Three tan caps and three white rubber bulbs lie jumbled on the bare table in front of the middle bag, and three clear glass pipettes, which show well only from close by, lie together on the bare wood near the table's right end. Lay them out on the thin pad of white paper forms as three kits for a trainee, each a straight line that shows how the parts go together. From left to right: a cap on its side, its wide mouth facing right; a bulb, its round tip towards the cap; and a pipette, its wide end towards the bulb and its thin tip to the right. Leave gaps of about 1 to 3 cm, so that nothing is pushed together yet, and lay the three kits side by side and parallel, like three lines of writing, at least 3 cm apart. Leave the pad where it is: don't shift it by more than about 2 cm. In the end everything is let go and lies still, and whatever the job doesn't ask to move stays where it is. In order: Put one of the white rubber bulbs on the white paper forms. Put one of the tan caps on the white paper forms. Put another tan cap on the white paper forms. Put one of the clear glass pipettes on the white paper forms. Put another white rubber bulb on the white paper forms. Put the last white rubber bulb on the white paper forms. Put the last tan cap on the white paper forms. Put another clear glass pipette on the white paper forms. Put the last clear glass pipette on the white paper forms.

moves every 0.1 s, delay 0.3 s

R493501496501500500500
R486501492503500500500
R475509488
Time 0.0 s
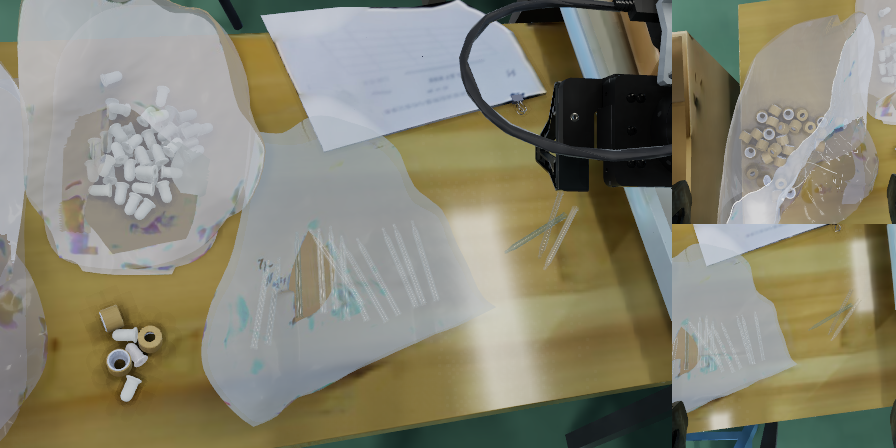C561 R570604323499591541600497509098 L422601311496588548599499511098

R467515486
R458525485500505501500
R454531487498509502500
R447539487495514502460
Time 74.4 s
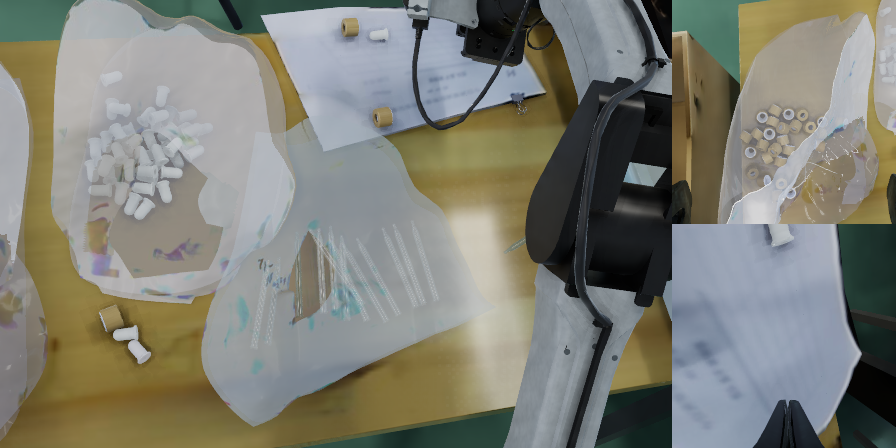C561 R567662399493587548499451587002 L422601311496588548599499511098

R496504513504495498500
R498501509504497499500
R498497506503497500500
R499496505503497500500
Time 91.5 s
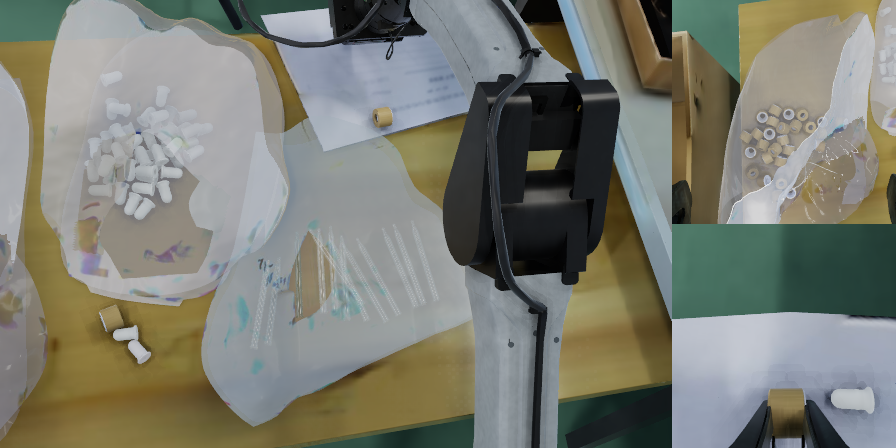C561 R537668403491588547597498523016 L422601311496588548599499511098

R499510501
R499510501
R499510501
R499510501
R500510501
R500510501
R500510501
R500510501
R500510501
R500510501
R500510501
R500510501
R500510501
R500508501
R500504501
R500499502
R500496502
R500497502
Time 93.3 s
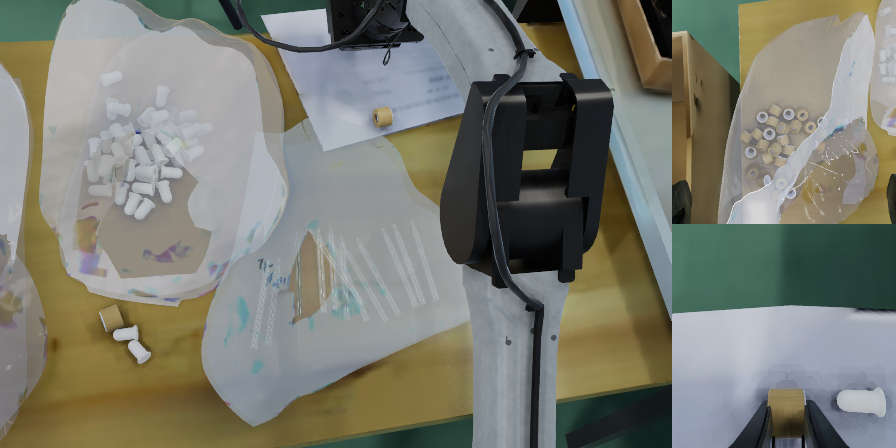C561 R537671402491589545597498523016 L422601311496588548599499511098

R500497502
R500497502
R500497502
R500497502501500500514
R500497502501499500510
R500497502
R500497502
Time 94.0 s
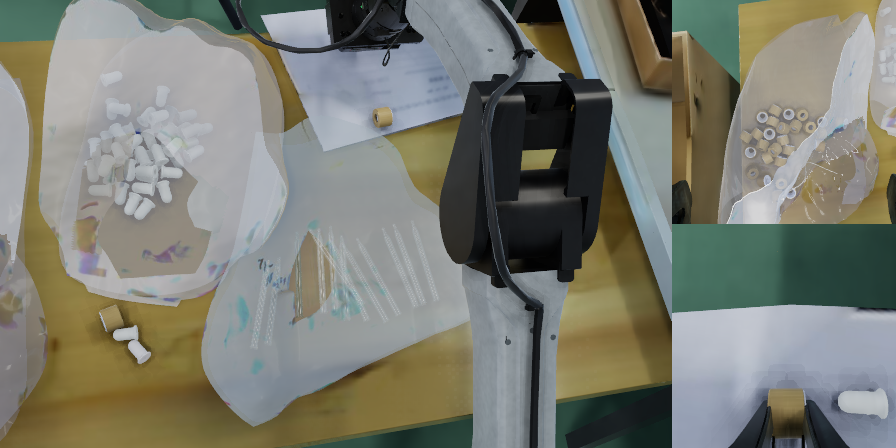C561 R537671402491589545597498523018 L422601311496588548599499511098

R500497501
R500498501
R500498501
R500486499
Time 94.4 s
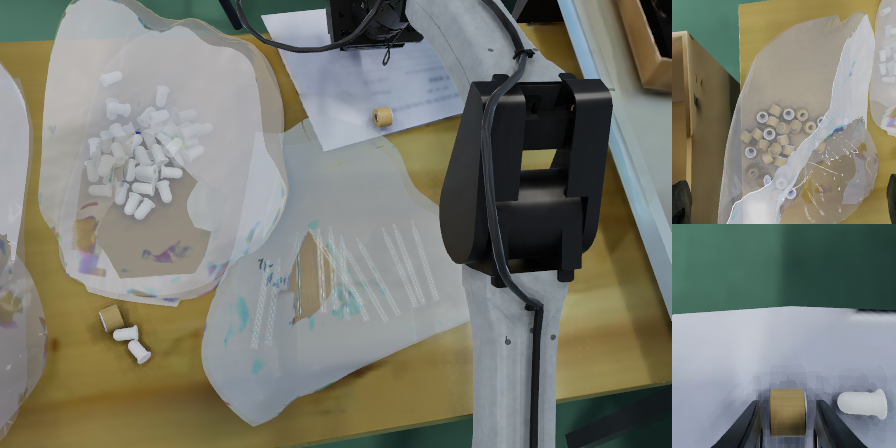C561 R536671402491588546597498523026 L422601311496588548599499511098

R501474498502500500500
R500462500503500500500
R500453501504500500500
R507453497503499501500
R514461490501499502500
R521467481
R525467477499501501500
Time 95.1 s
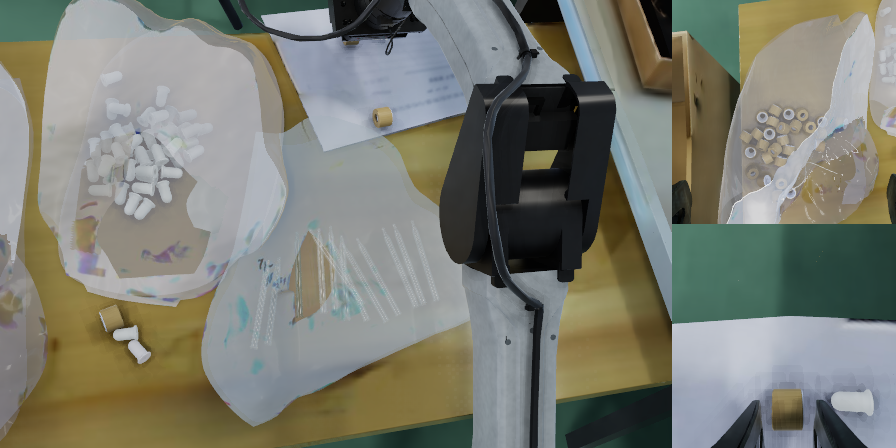C561 R536666404491588547597498523026 L422601311496588548599499511098

R534470467495505502500
R538472460492508504500
R545476449487513505500
R550480442484516506500
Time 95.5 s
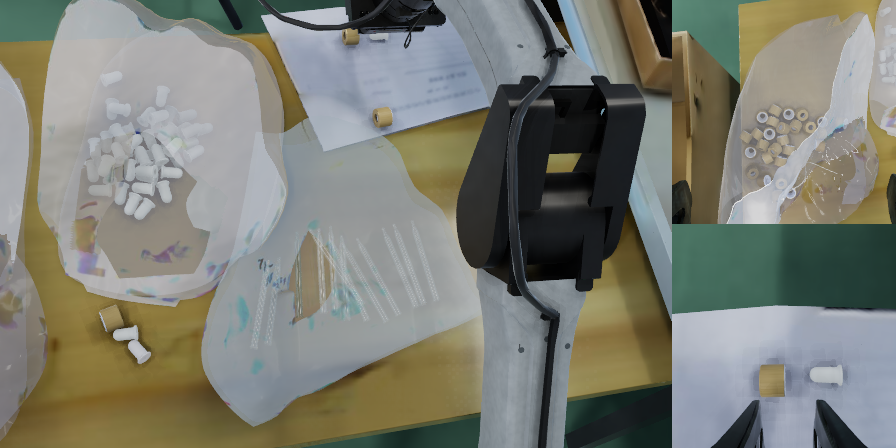C561 R541661400491589546598499521026 L422601311496588548599499511098

R556485434481519506500
R558488428479521506500
R561491424478523504500
R562493422477524502500
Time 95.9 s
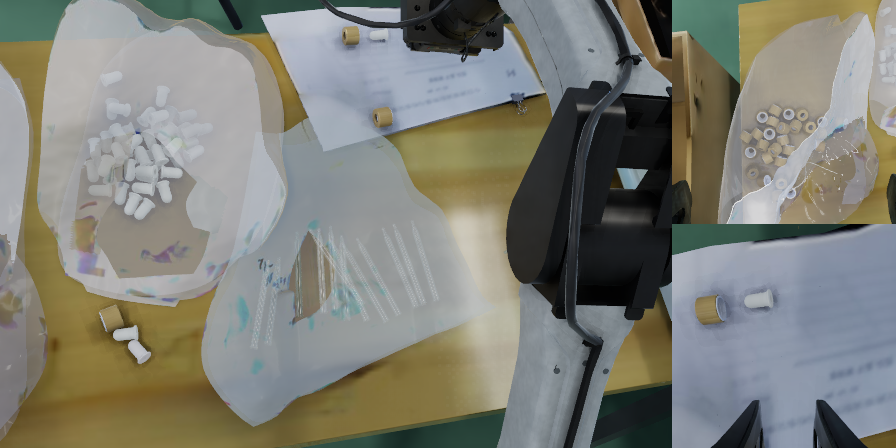C561 R556657388494593536600504508026 L422601311496588548599499511098

R556495425478522501500
R551497428479521500500
R542499435482517499500
R535499441485514499500
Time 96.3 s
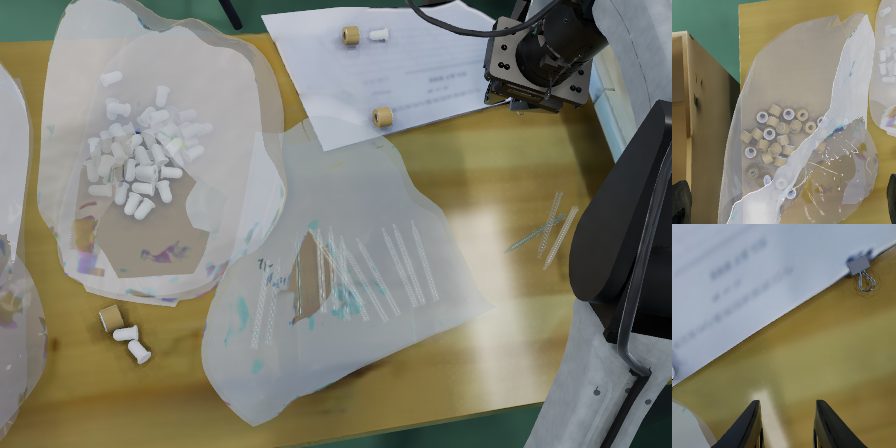C561 R577657370497598517598506482026 L422601311496588548599499511098

R527500455491508498500
R522501466496504498500
R513503477
R507504485
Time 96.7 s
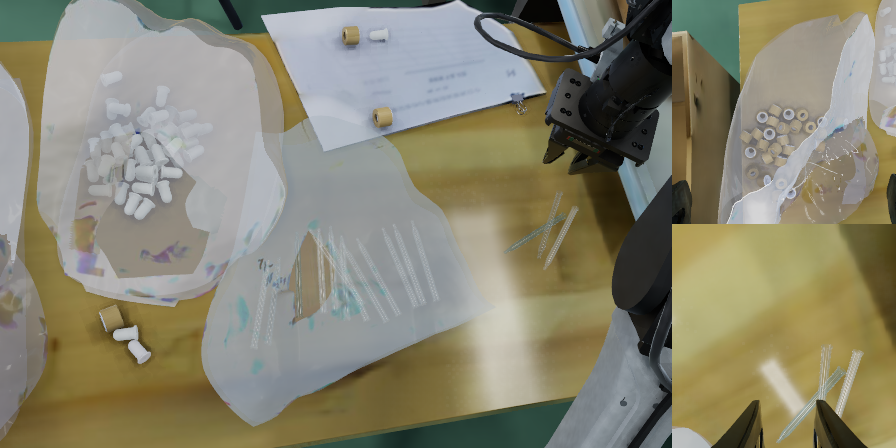C561 R592660355499600502593502464026 L422601311496588548599499511098

R499504491499498498500
R495503493498497499500
R496499493498498499500
R495498491497498499500
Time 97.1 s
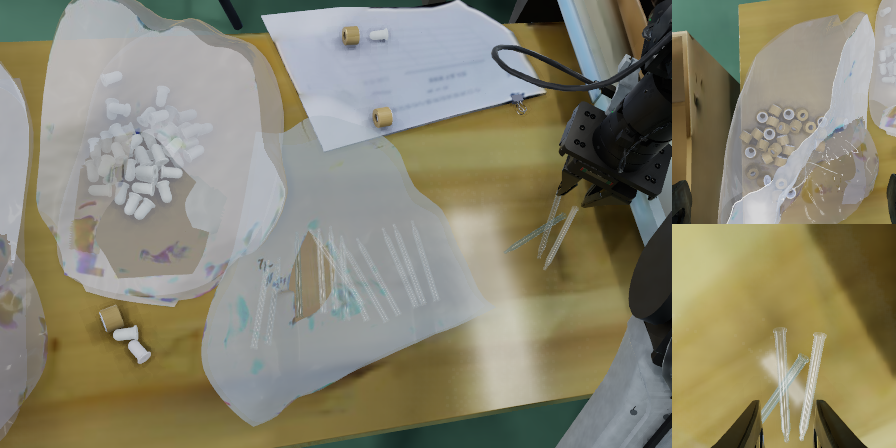C561 R596665350499600499592500460026 L422601311496588548599499511098

R497498490497498500500
R498498489497499500500
R498498488497499500500
R498498488497499500500
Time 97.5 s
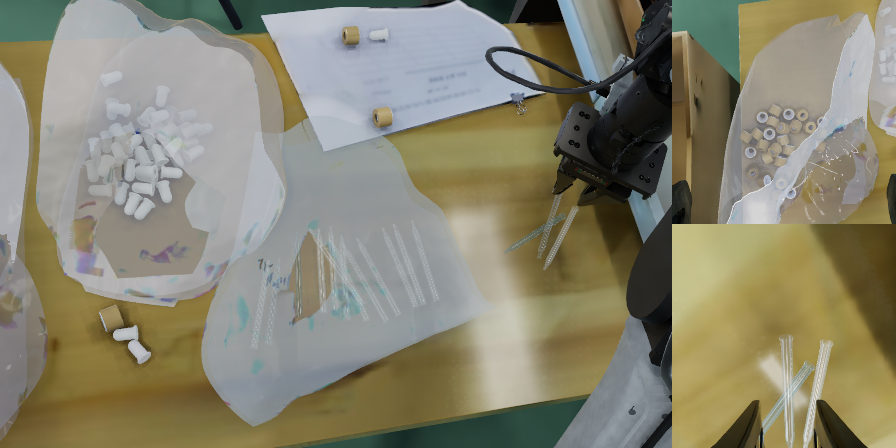C561 R595665351500600500592500461026 L422601311496588548599499511098

R498498488496499500500
R498498488497499500500
R498498488497499500500
R498498488497499500500
R498497488497499500500
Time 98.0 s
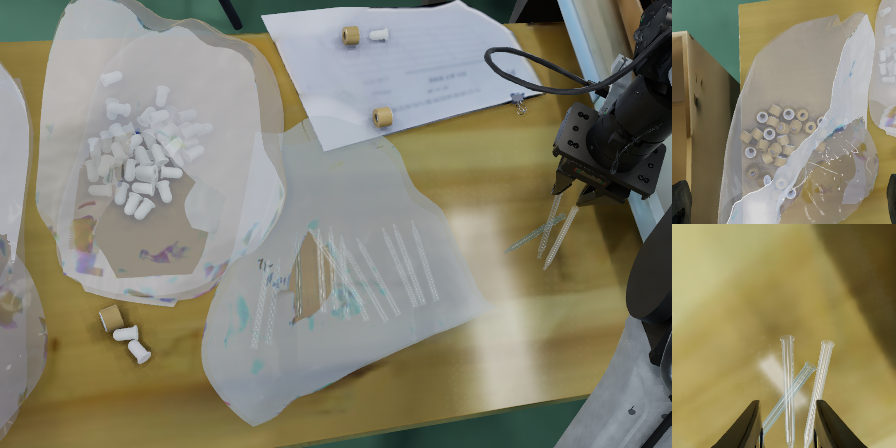C561 R595666351500600500592500461026 L422601311496588548599499511098

R498497489497499500500
R499495490497499500500
R499494491
R499494491
R499494492
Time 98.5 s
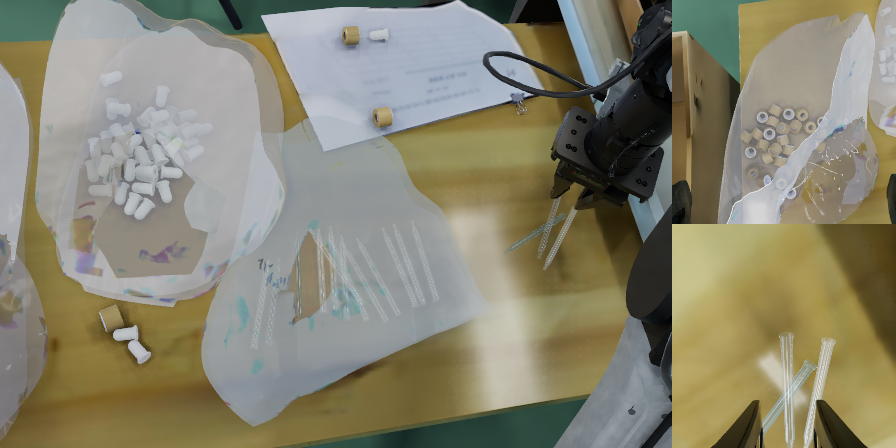C561 R595667350500600499592500461026 L422601311496588548599499511098

R499494492
R500494493
R500494494
R500494495
R500494495
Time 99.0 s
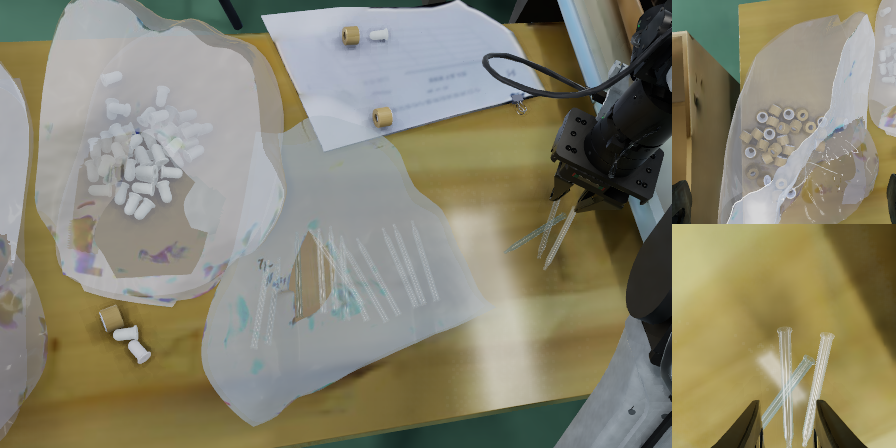C561 R595667349500600498592499461026 L422601311496588548599499511098

R500494495
R500494495
R500495495
R500494495
R502493504506499497491
R503492512512499494491
R504498517518499491500
R505502520520499490500
R505501519517499492500
R507502518512499494500
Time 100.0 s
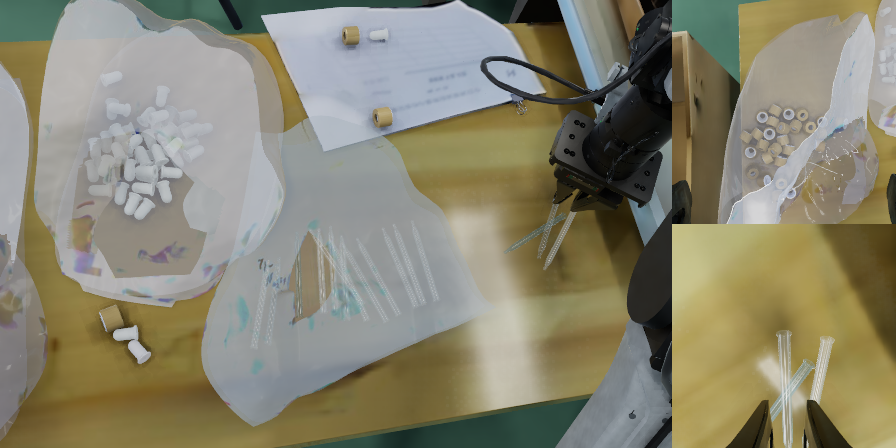C561 R595667350502600501592499461017 L422601311496588548599499511098

R506501515508500496500
R504502509505500497500
R502506503
R501509500
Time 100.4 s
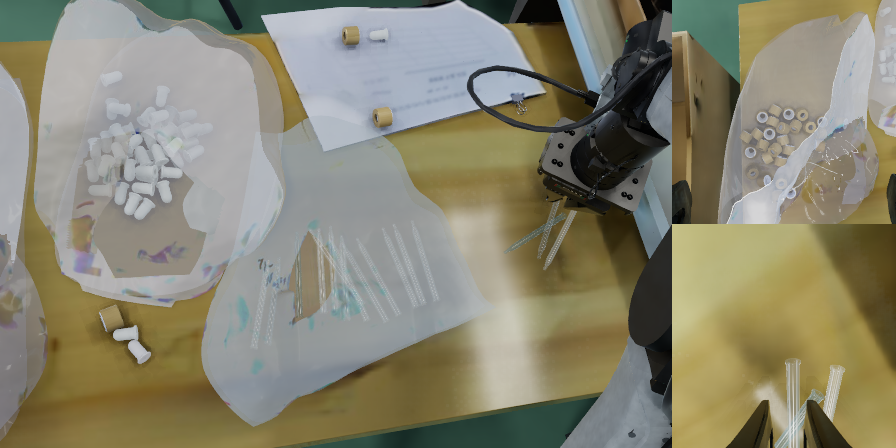C561 R595670353507599513592499462017 L422601311496588548599499511098

R500510500500500500500
R500511500
R500510500
R500510498
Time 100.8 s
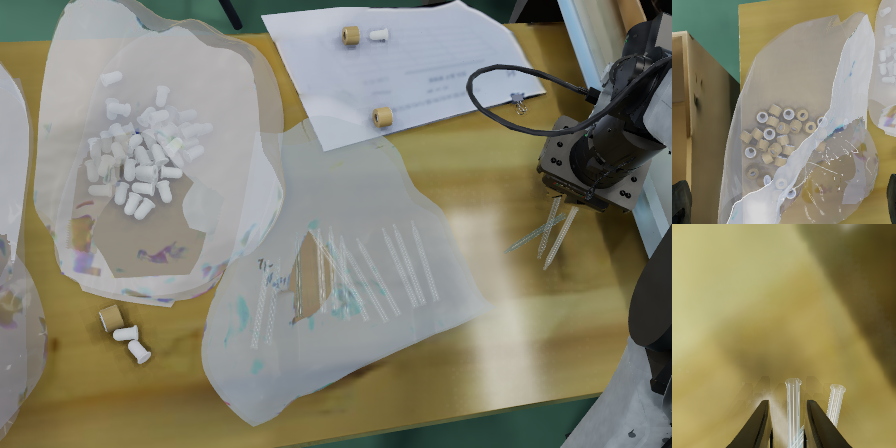C561 R596671354508598516592499462017 L422601311496588548599499511098

R499510497
R499509497
R499508497
R499508498
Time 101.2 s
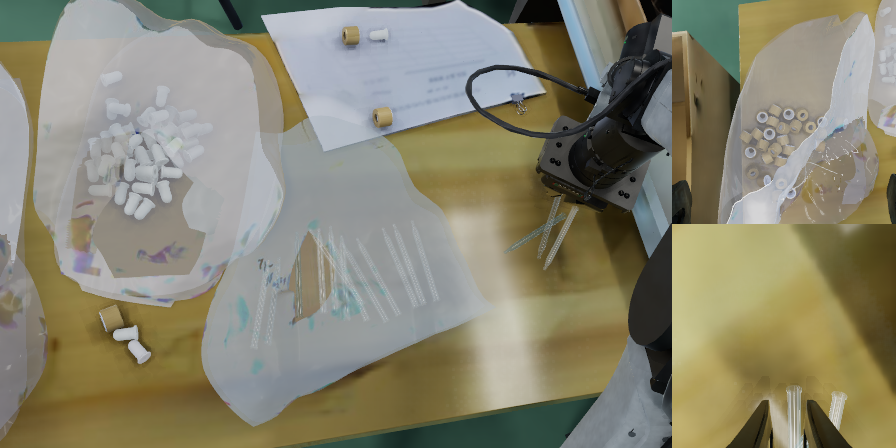C561 R596672355508598518592499462017 L422601311496588548599499511098

R499508498
R499508498
R499508498
R499508498
R499507497
R499504498
hold
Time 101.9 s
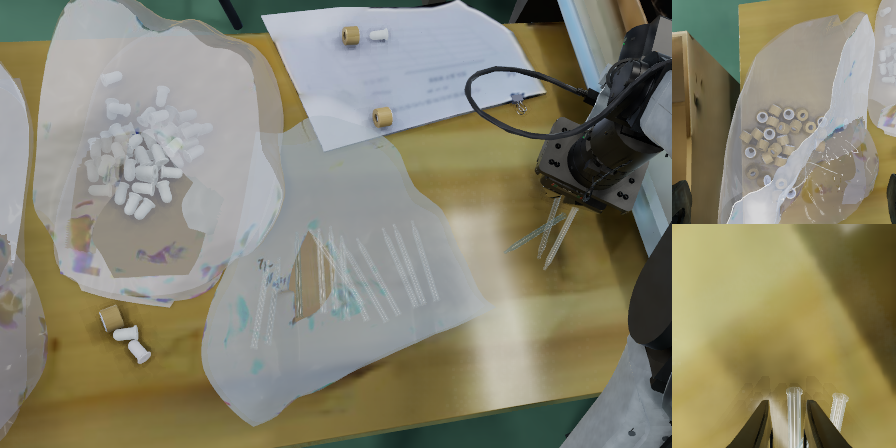C561 R596673355508598517592499462017 L422601311496588548599499511098

hold
hold
R500500500499500500488
R500500500499500500488
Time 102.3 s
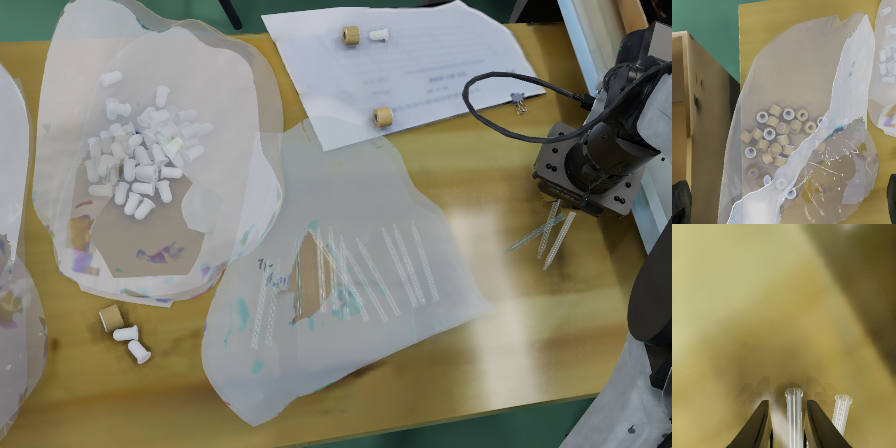C561 R596674354508598516592499462017 L422601311496588548599499511098

hold
hold
hold
hold
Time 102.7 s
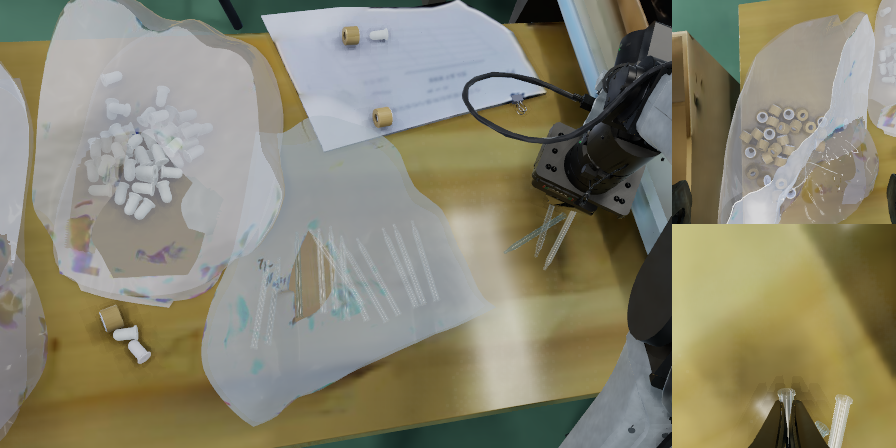C561 R596674354508598516592499462005 L422601311496588548599499511098

hold
hold
hold
hold
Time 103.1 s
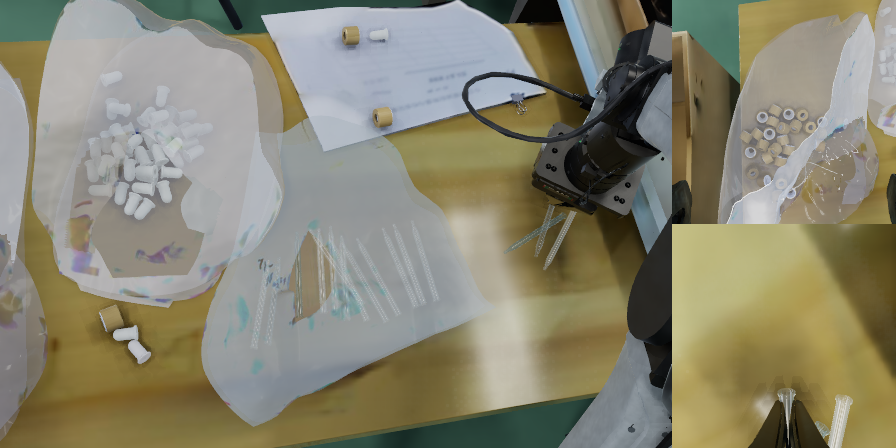C561 R596674354508598516592499462005 L422601311496588548599499511098

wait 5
R501483502502500499500
R501466503503500499500
R498455504504497500500
R494448505505495501500
R486455509504486501500
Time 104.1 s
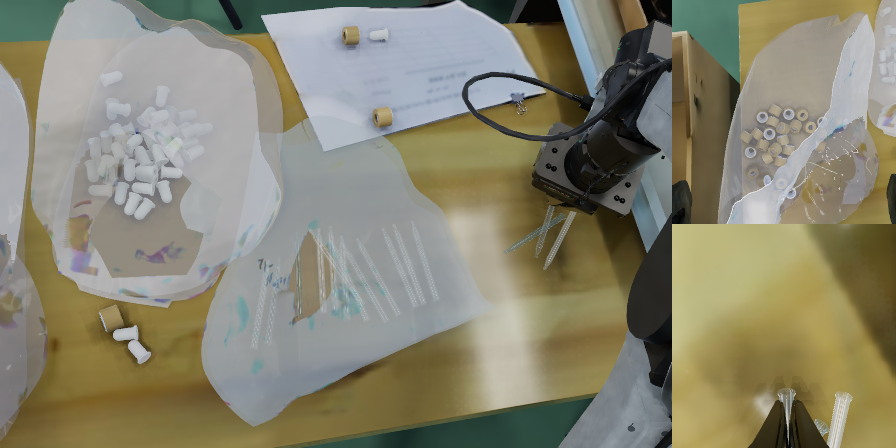C561 R596673354508599514592498462005 L422601311496588548599499511098

R481465513502477501500
R475474520503465500500
R472480525504457500500
R470490528505452499500
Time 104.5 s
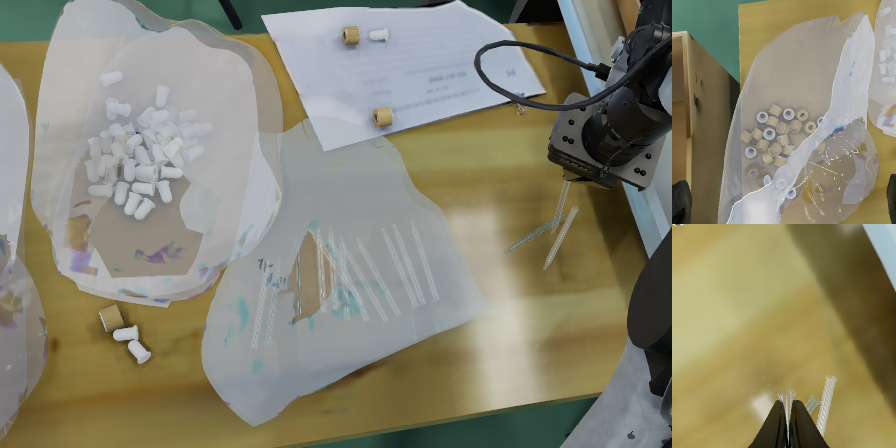C561 R595662357508598517594498467005 L422601311496588548599499511098

R469495530505450498500
R469495534508448496500
R470493540512448495500
R471493540514448494500
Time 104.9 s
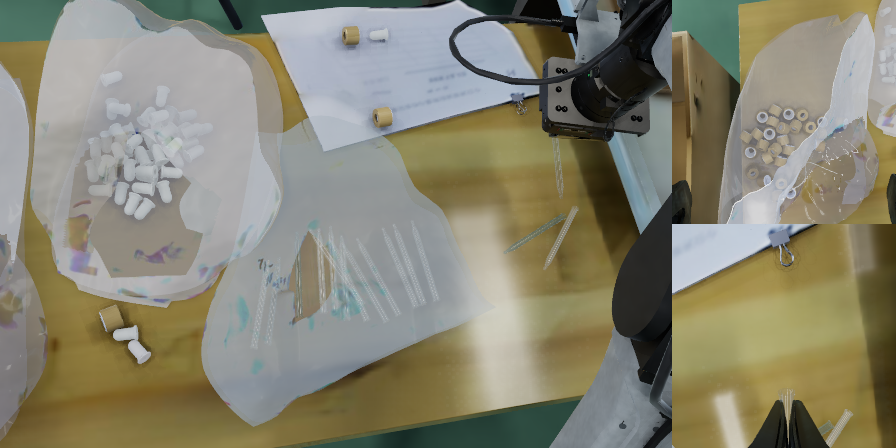C561 R588656365503597523600496504005 L422601311496588548599499511098

R471494540515448493500
R470495539516448492500
R469496540517449492500
R469496540518449491500
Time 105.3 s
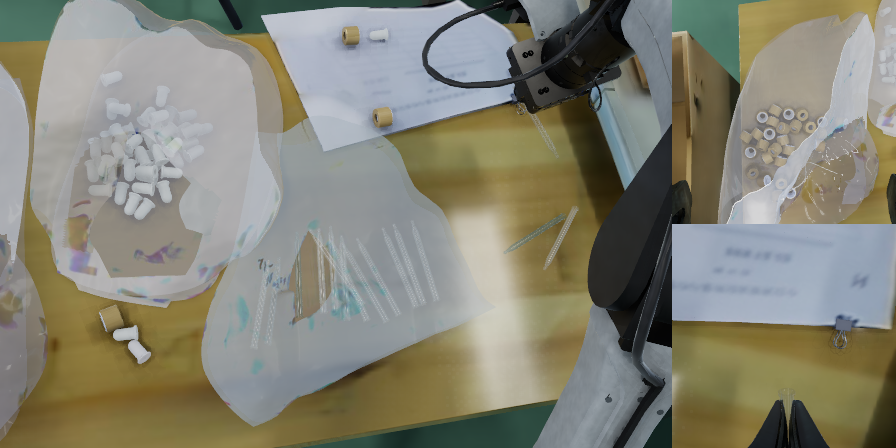C561 R579656376495595530586488550005 L422601311496588548599499511098

R470497540519450490500
R470499539520450489500
R470500539521451489500
R471503539522452488500
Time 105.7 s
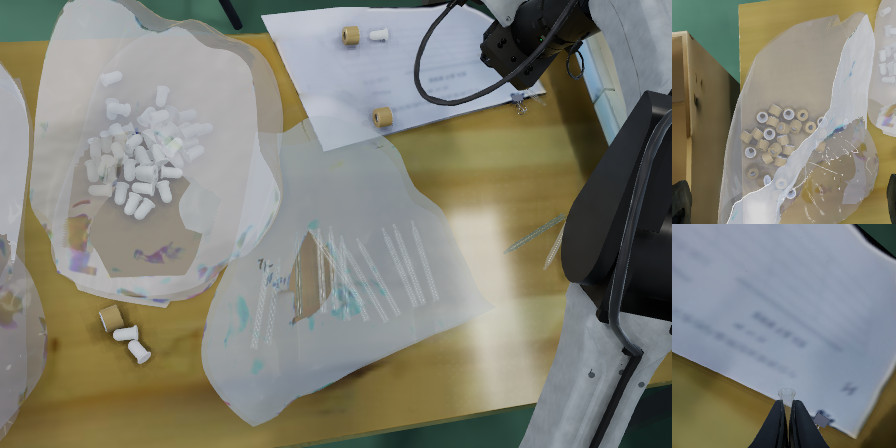C561 R571656386487591538552473581005 L422601311496588548599499511098

R472506539522453488500
R475510535519462491500
R478512533516471493500
R485514522509482496500
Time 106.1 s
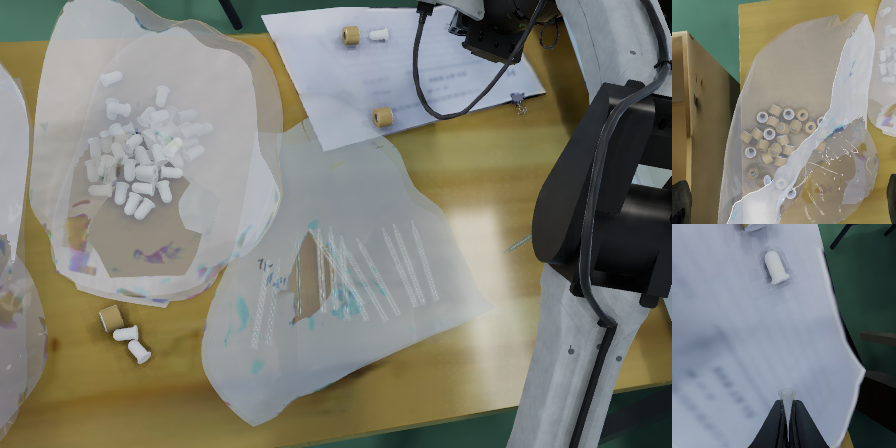C561 R563659397479586546508455589005 L422601311496588548599499511098

R491514515504491498500
R494510508502495500500
R497507504501497501500
R497503501501497501500
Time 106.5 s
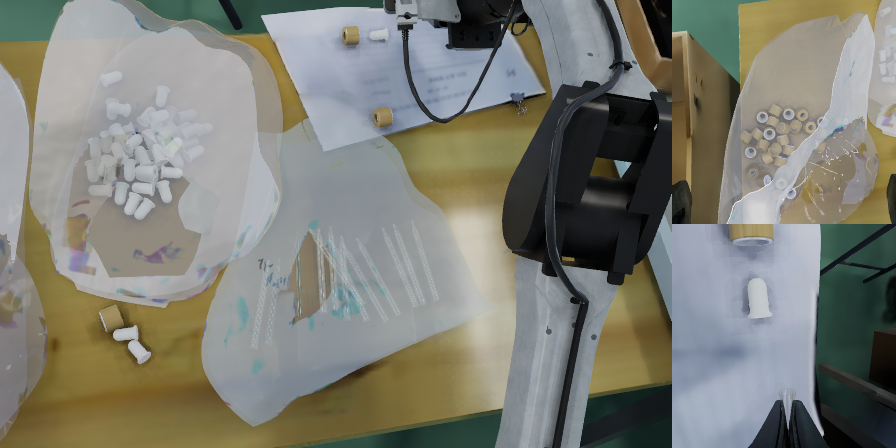C561 R558665406474583549482446582005 L422601311496588548599499511098

R497501502501497501500
R497500502502498501500
R497500502501498502500
R497500501
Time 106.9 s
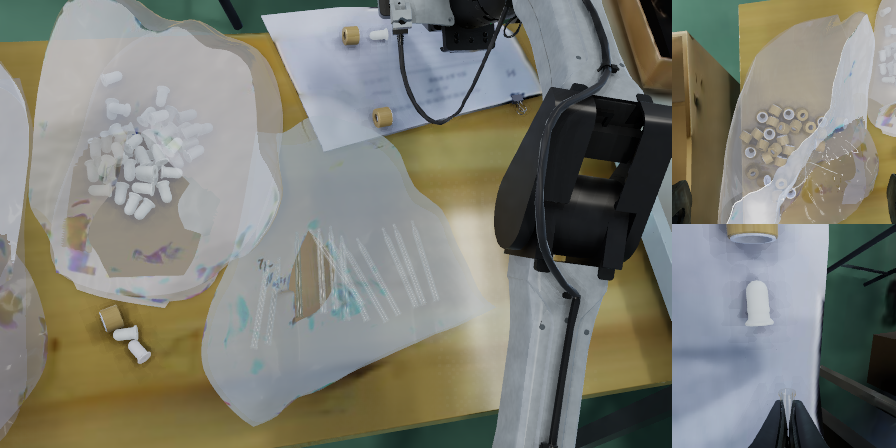C561 R558668407474583549481446582005 L422601311496588548599499511098

R497500501
R497500500
R497500500
R497500500
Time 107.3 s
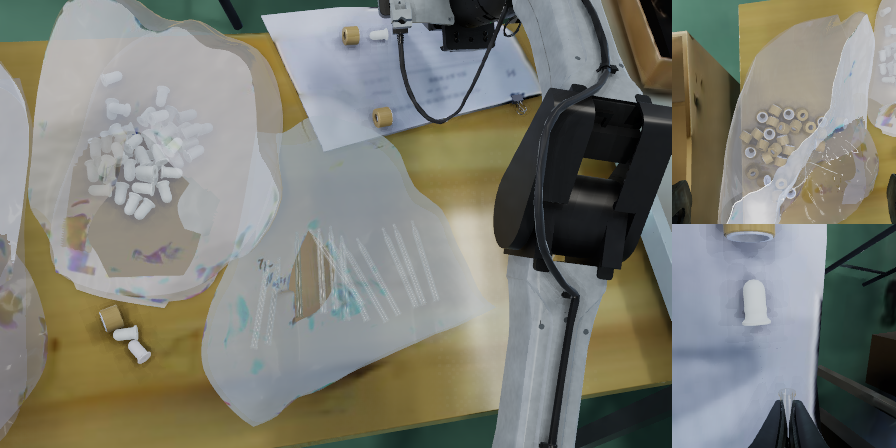C561 R558668407474583549480445581005 L422601311496588548599499511098

R497500500
R497500500
R497500500
R497500500
R497500500
R497500500
R498500500
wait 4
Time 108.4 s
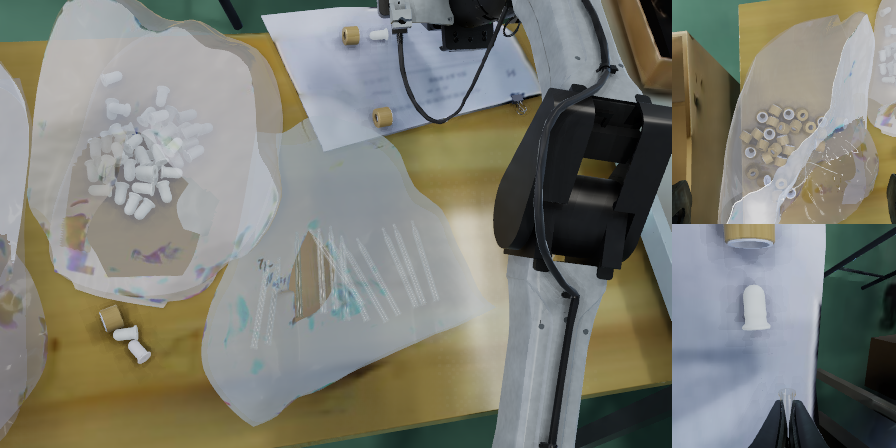C561 R557668407472583549480445581005 L422601311496588548599499511098

hold
hold
hold
hold
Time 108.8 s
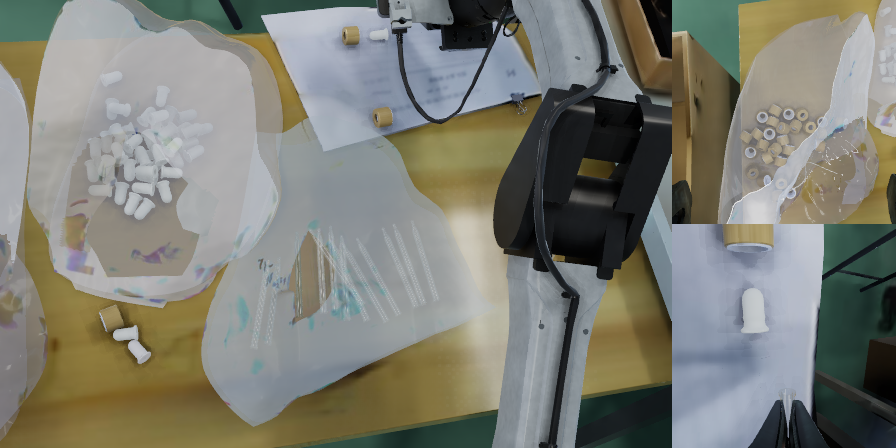C561 R557668407471582549480445581005 L422601311496588548599499511098

hold
hold
hold
hold
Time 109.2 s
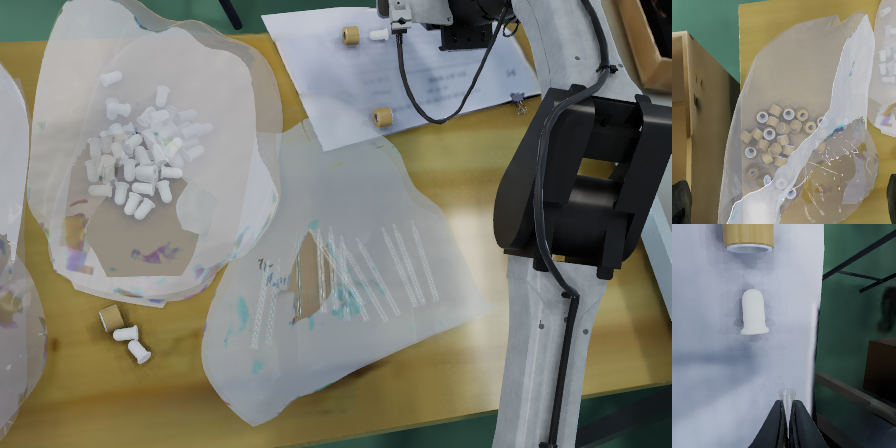C561 R557668407471582549480445581005 L422601311496588548599499511098

R506501496498499499500
R511502492495499498500
R511502491495499498500
R510499494498500499500
R507496495500500499500
R500498497
R497492500502499500500
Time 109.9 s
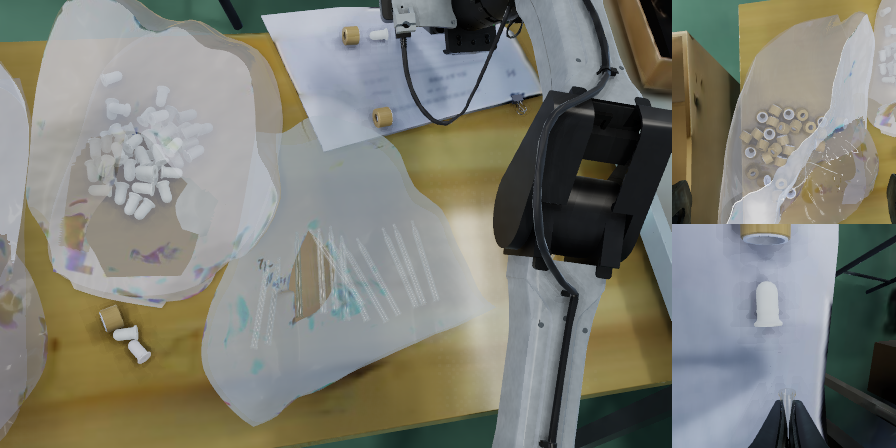C561 R559669406472584547478447582005 L422601311496588548599499511098

R496486504503500500500
R496485504503500500500
R495488503
R494490503
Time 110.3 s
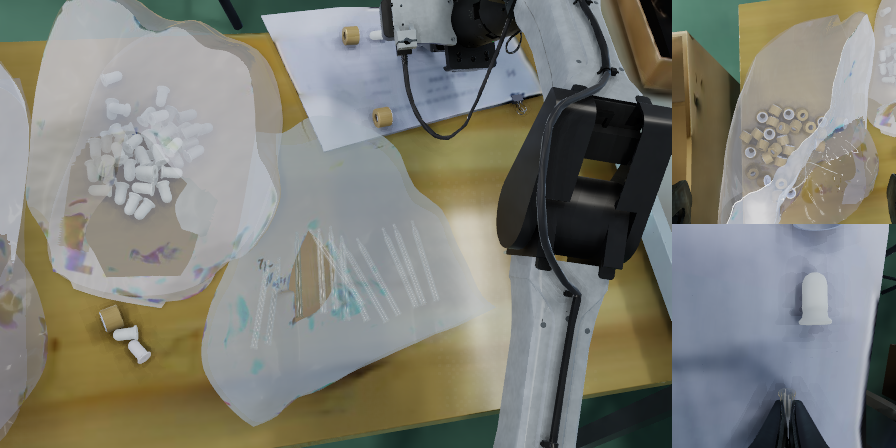C561 R560674404472586543478450584005 L422601311496588548599499511098

R494490503502500500500
R494489502
R494489501
R495489501
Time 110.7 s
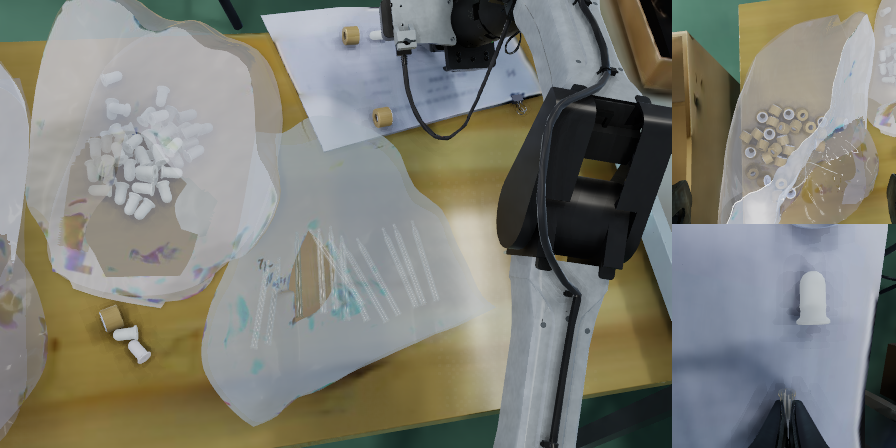C561 R560674404472585544478450584005 L422601311496588548599499511098

R495489501
R495489501
R495489501
R495489501
R495489501
R495489501
R496489501
R496489501
R498489501
R500489501
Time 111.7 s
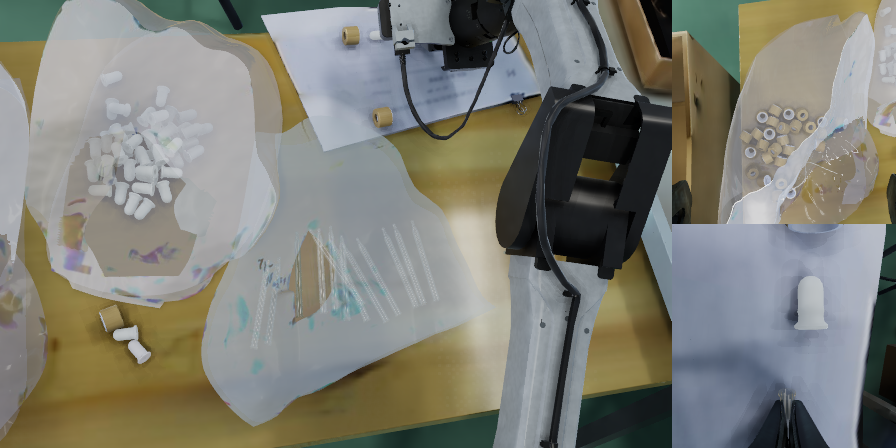C561 R559674404471585544478450583005 L422601311496588548599499511098

R501489501
R501490501
R500490501
R500490501
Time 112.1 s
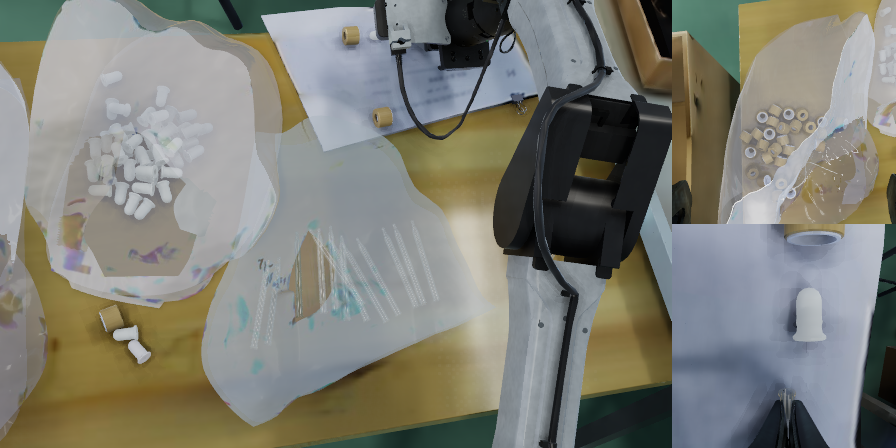C561 R558674404471585544478450583005 L422601311496588548599499511098

R500490501
R501491501
R501491501
R501491501
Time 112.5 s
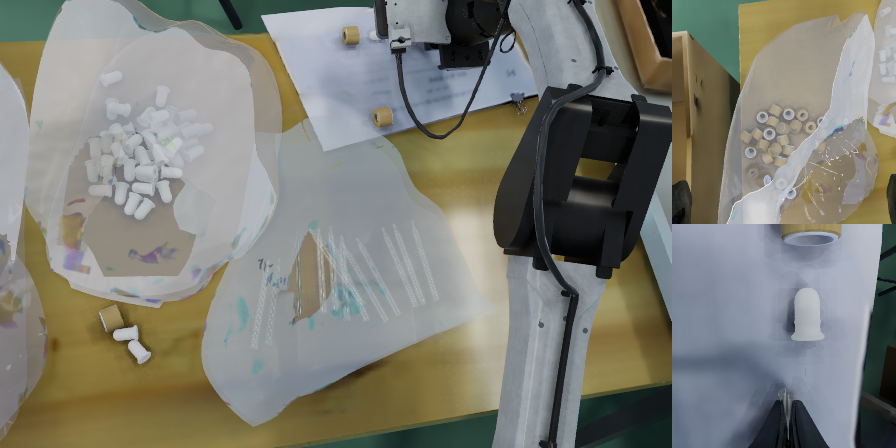C561 R558674404471585544478450584005 L422601311496588548599499511098

R500491501
R501491502
R501491502
R501491502
R501491502
R501491502
R501481501
R500472499
R500472500
R501475502504500499500
R501482502503500499510
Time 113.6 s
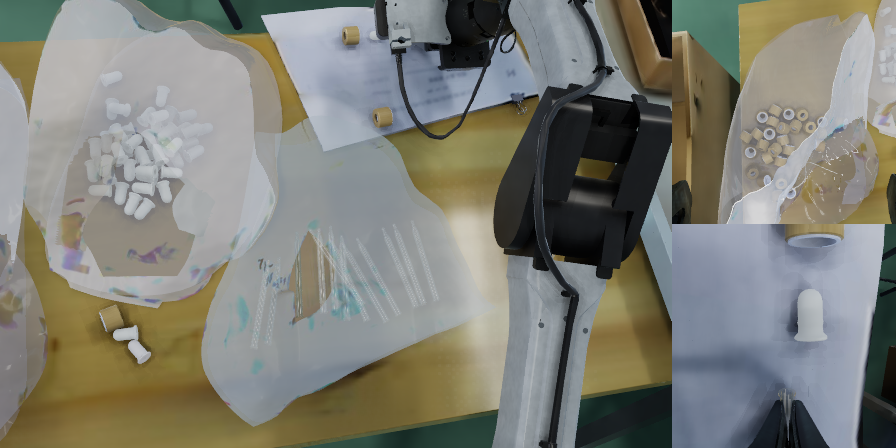C561 R558674404471586543478451584005 L422601311496588548599499511098

R501489501502500499510
R500495500501500499506
R500496500
R500496500
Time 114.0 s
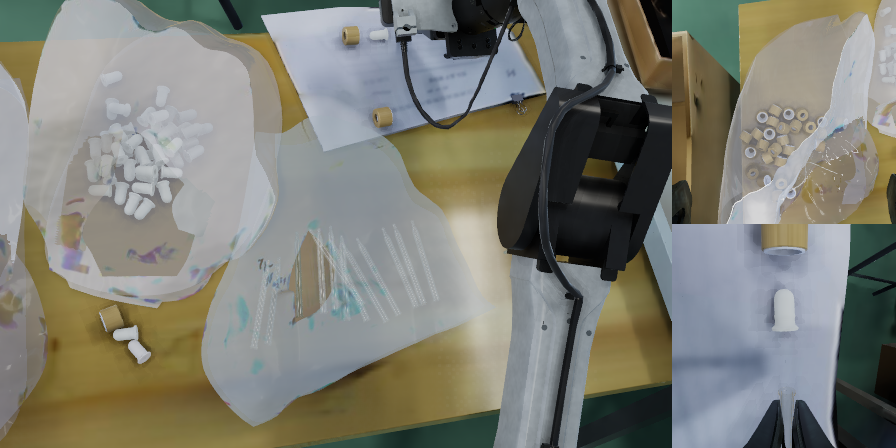C561 R558668404471585545478449583011 L422601311496588548599499511098

R501496500
R507490498
R513484496501501499500
R512475493
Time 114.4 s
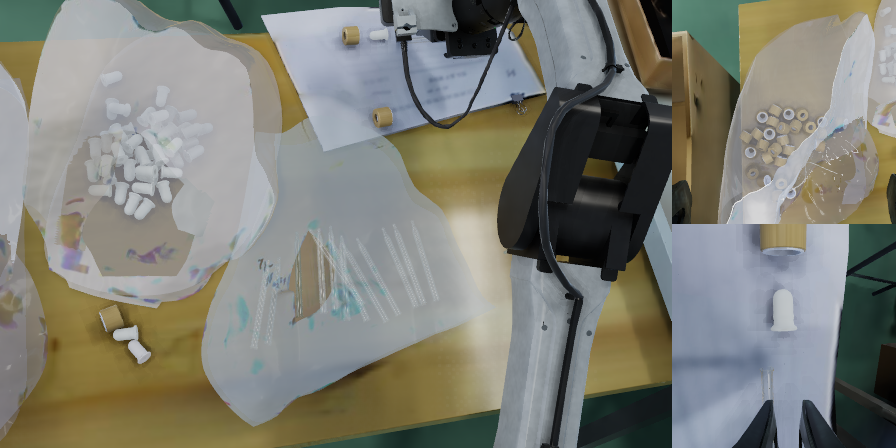C561 R558668404471585545478449583014 L422601311496588548599499511098

R508467491502500500500
R501466488503500499500
R493470486
R488479478501501500500
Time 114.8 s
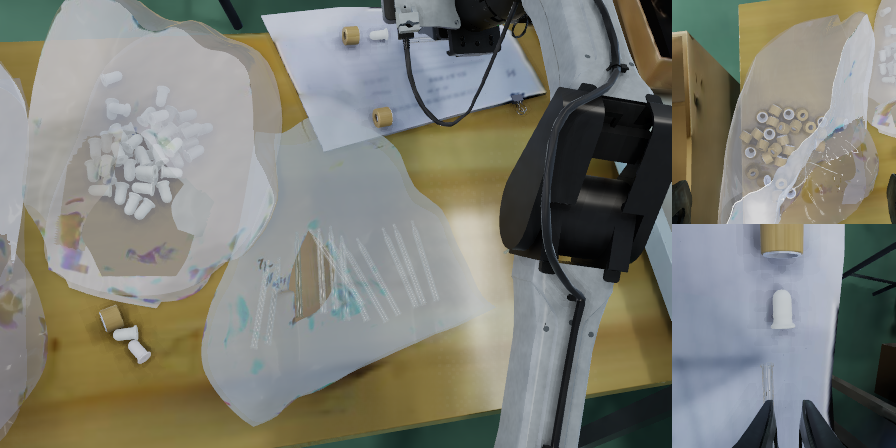C561 R558665403471585545478449583014 L422601311496588548599499511098

R487484474500502500500
R482491464497506500500
R480490462496510500500
R475492452492517501516
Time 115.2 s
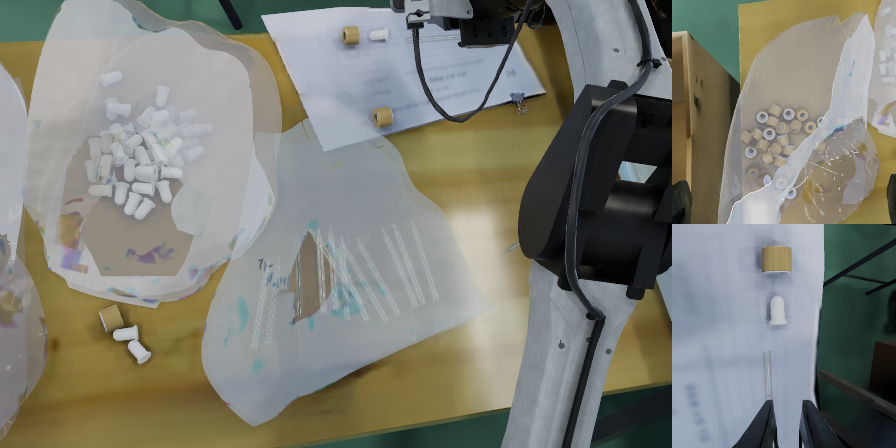C561 R557656396471585545479449583014 L422601311496588548599499511098

R472493444490522502516
R468497432485527501508
R466500424482530501500
R465502422482533499500
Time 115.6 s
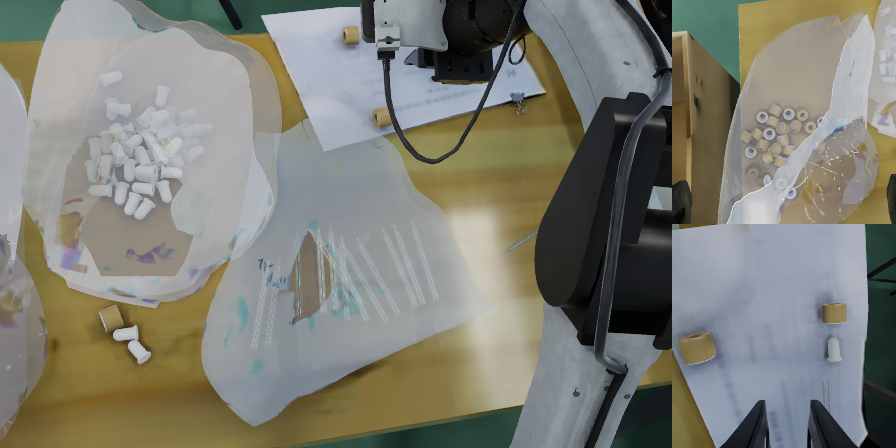C561 R548654379473588539487457589025 L422601311496588548599499511098

R465505421481534499500
R463506423482536497500
R461506425482537496500
R456509431482539495500
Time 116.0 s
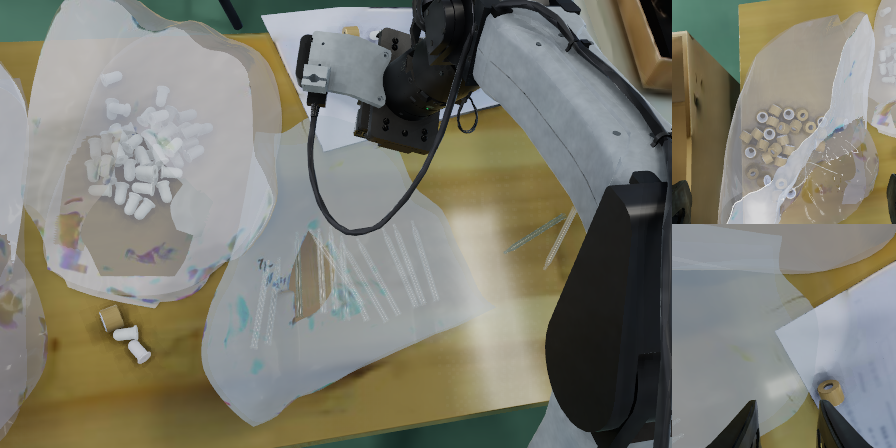C561 R534653353480594529509472596029 L422601311496588548599499511098

R453511435482539494500
R451513440484540492500
R450513443485540491500
R452515451486536491500
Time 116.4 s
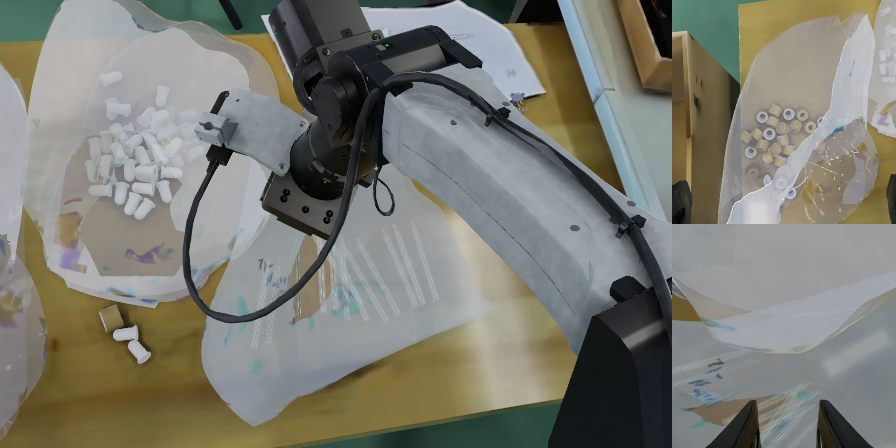C561 R516653329488598516535489593029 L422601311496588548599499511098

R456516458488533492500
R465519469492525494500
R469521477495519496500
R482525486497512496500
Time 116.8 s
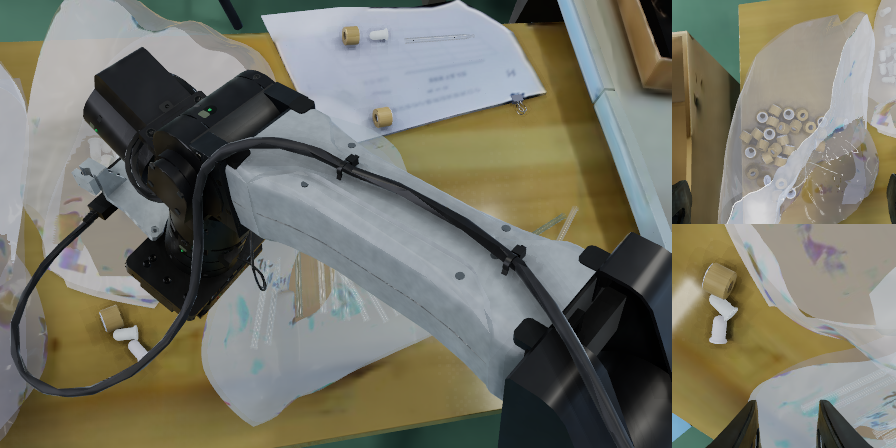C561 R496655309495600504559500580029 L422601311496588548599499511098

R491528491498508496500
R498523499500505496500
R504518503501503495500
R504514504501502496500
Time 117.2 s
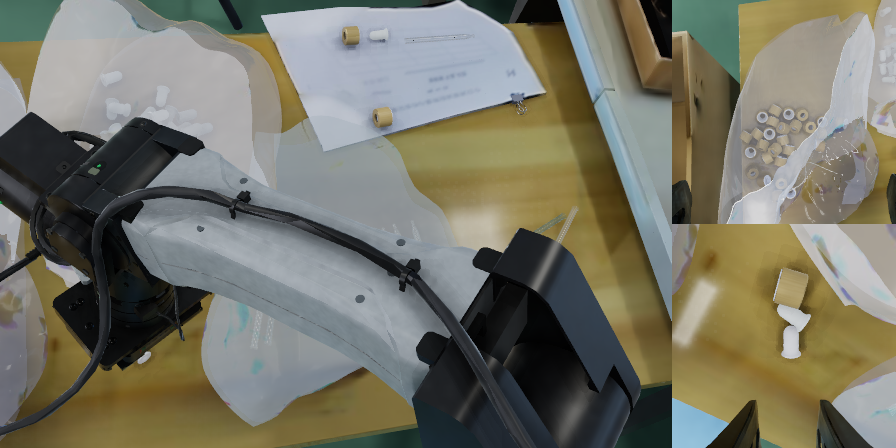C561 R488660300499600499571501570029 L422601311496588548599499511098

R504513503501501496500
R504513503500501496500
R505512502500500495500
R505512502500500495500
